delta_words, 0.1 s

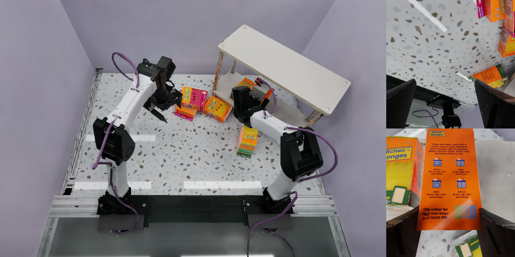R 311 819 576, 58 41 70, 77 -1 -63, 67. L -66 754 480, 10 99 11, 65 -15 75, 86. Camera 962, 3 88 48, 100 -3 0

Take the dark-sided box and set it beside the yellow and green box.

R right 12 down 3 away 11 tipaway 1 cw 2 tipright 1 close 5 L down 2 near 1 tipaway 0 open 1
